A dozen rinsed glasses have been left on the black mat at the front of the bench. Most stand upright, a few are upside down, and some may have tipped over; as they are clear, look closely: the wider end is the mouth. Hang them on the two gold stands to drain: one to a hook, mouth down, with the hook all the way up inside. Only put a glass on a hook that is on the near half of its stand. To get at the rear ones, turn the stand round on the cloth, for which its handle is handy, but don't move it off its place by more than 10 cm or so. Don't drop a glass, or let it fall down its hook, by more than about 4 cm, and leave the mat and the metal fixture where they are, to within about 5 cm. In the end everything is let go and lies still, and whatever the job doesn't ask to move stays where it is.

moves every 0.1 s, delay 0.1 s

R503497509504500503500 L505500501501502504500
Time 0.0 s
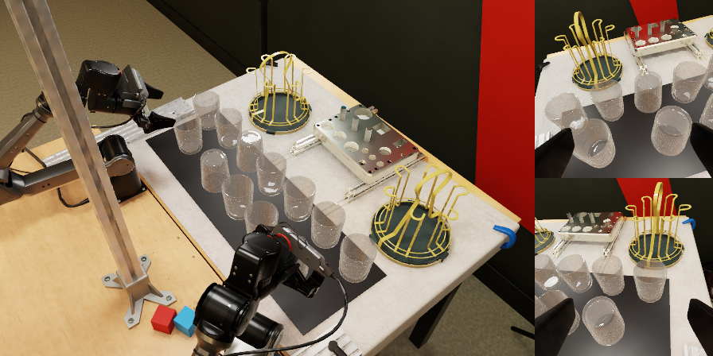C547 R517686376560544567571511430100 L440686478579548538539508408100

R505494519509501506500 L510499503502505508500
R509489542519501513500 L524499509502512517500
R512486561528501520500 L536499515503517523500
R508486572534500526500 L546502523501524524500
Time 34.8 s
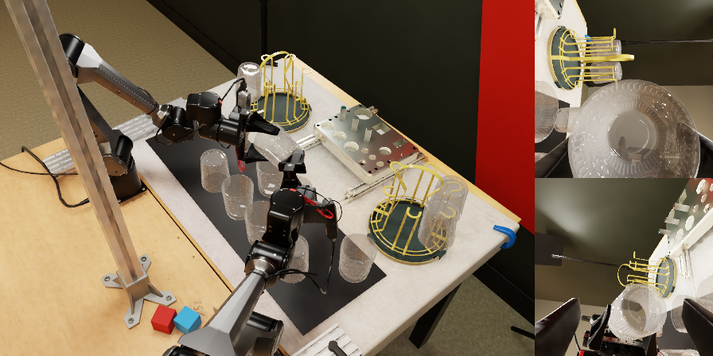C547 R517683423525508596512599489090 L506688449594507466507400499075

R480500511508499510500 L500482501500501494490
R489499512504502503500 L500483501501501494490
R495501509502502501500 L500485500501500495490
R500499505 L501488500501500496490
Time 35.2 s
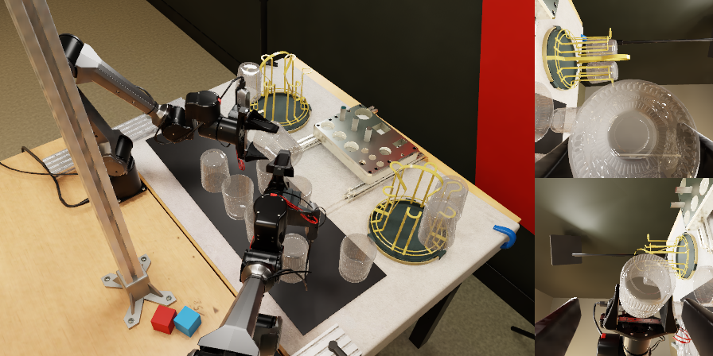C547 R509682425521500598500600499090 L506686450594504466504400499075

R501498503 L501491500
R502498502 L501494501
R502499502 L501497500
R503499501
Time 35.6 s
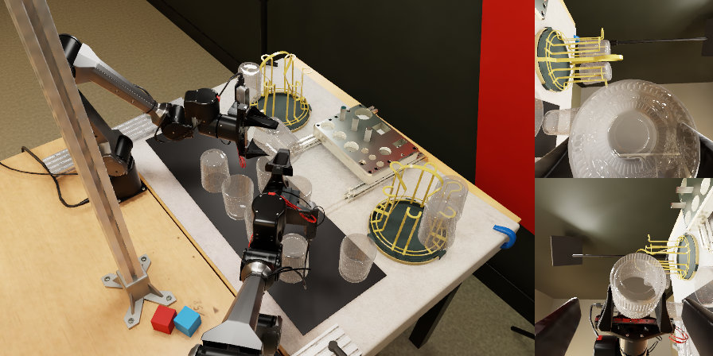C547 R509682426521500598500600500090 L506684450594502466501400499075

R503499501
R502499501
hold
hold
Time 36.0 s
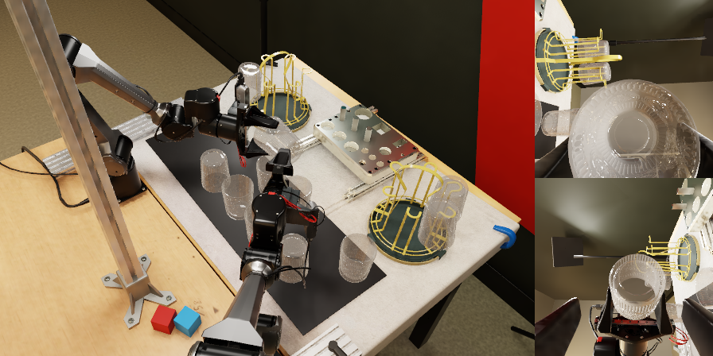C547 R510682426522499598500600501090 L506683450594501466501400499075

hold
hold
R500501506
R501501512500501500500
R503502527
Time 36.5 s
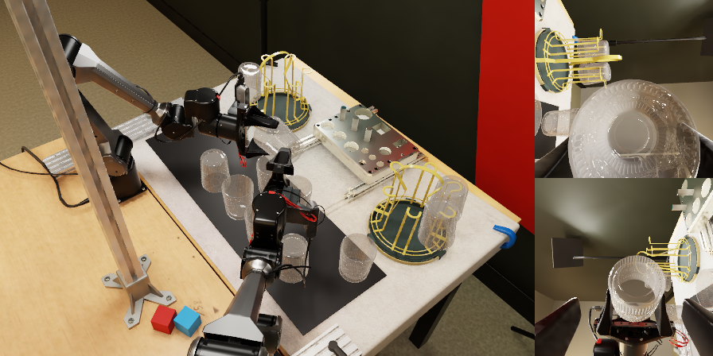C547 R510682427523500597500600500090 L506683450594501466501400499075

R504502539501502500500
R504501537
R503501530
R502498517
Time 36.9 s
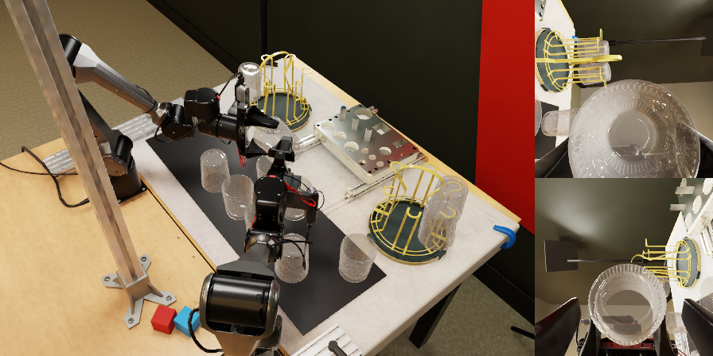C547 R512685440524501597500600499090 L506684450594501466501400499075

R501499508
R500500502500500500460
R500500500500500500460
R500500500500500500460
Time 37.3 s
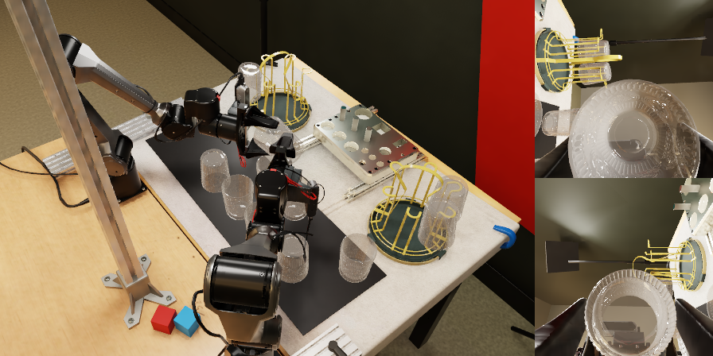C547 R512684442524500597500600500072 L506684450594502466501400499075

R500500500500500500460
R500500500500500500460 L500500500500500500525
R500500500500500500460 L499500501500500500525
R502500497 L491501506500500500520
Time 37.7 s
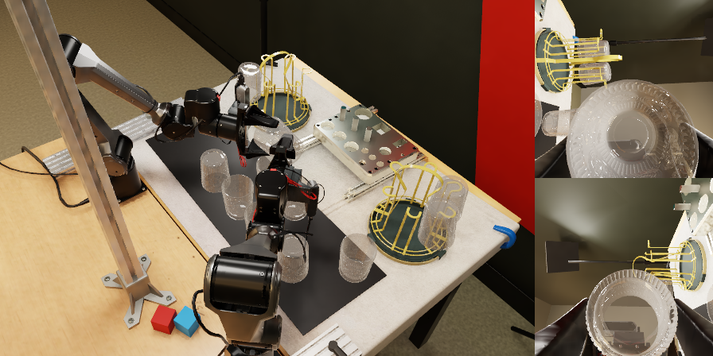C547 R512685442524501597500600499069 L506682450594500466500400499096

R504498493 L482506511
R514497488498502496490 L472510517503500503500
R525498484494503492490 L467513520506500504500
R542496487483507480490 L479523510517500509500
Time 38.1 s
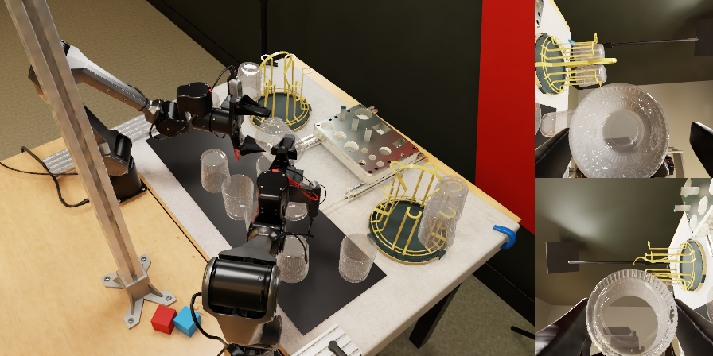C547 R514684441526501597501600499069 L501681454594499466498400497099

R552492492474509471490 L493534499526501513500
R555481489469507466490 L501544489535503517500
R556473483467505465490 L504546484541505518500
R554471474464502467490 L500545483545508518500
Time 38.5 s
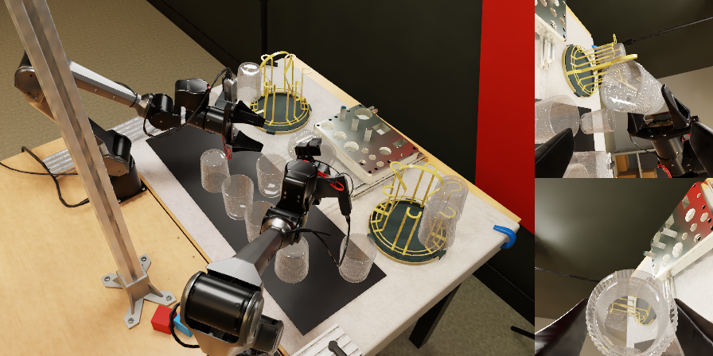C547 R532684436540522589527590466069 L498687454593518467506406468099

R553471468462500469490 L495544483547512518500
R555471465460496472490 L487545483548516519500
R558471464459494475490 L481545484549520521500
R562476463458490479490 L474543486549524521500
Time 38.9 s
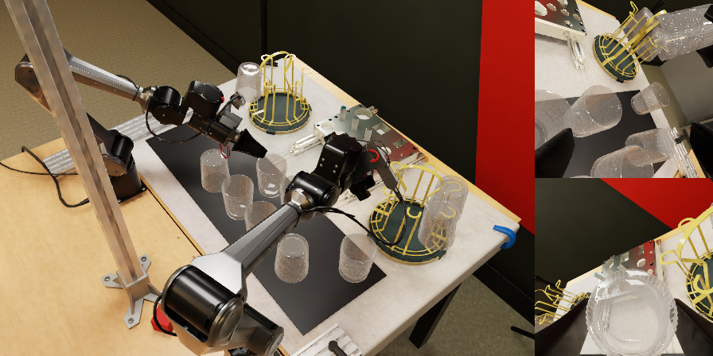C547 R555674425552547571553547430069 L497697447582551472508442419099

R565481461457487483490 L469539489549527521500
R555486462463486488490 L468533493543527520500
R545489463469486492490 L469529496537525518500
R527491473480489496490 L475523499526518514500
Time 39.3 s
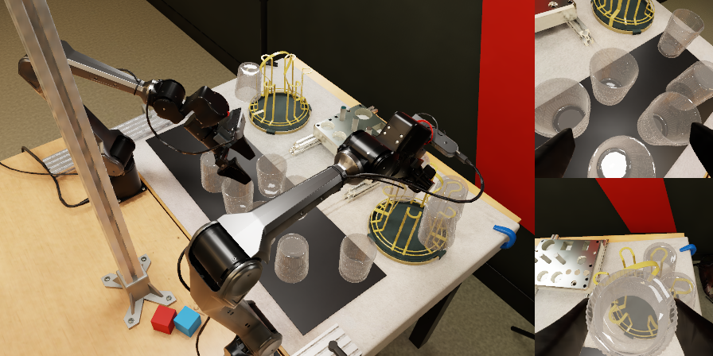C547 R576670412553568551566505425069 L489704444565574482486488402099

R515492482488491498490 L480519500517512511500
R505493492495494499490 L487515501509506508500
R500492497499496499490 L491513501505503507500
R498492500501497499490 L493513500503501506500
